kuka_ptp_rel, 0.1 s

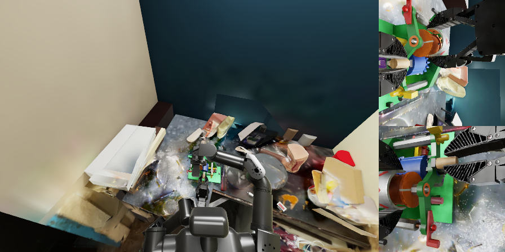R joints -111 -16 103 -83 3 -15 83, 516 -2 185, 27 -12 -95, 16 98 -7, 59. L joints -15 18 -51 -142 44 48 72, 416 -30 164, 95 -17 -26, -17 -99 0, 16. Camera -75 76 1192, 70 -1 -71, -2 -100 0

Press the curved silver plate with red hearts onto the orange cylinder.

R: PTP_REL {A1 0.10, A2 -0.02, A3 0.07, A4 -0.09, A5 0.08, A6 0.14, A7 -0.08}
R: GRIP(18.6)
L: GRIP(0.0)
